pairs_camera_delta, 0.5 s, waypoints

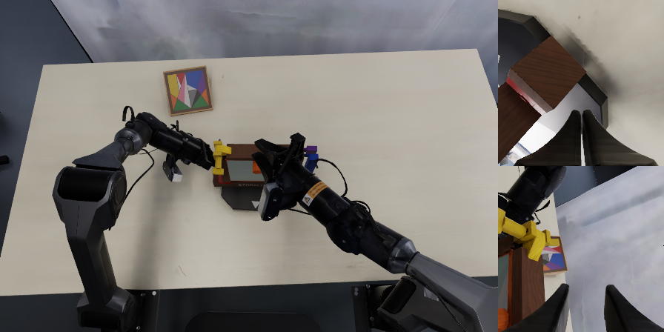R 23 -28 678, -65 -58 49, 18 -75 -64, 24. L -86 -9 931, 70 40 60, -42 -45 79, 0. Camera 907, -1 -37 -93

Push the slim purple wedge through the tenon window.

R: position x=-65 y=+63 z=+41 rotation rx=+25.7 ry=+8.2 rz=-12.0 grip=-1 | L: position x=+0 y=+0 z=+0
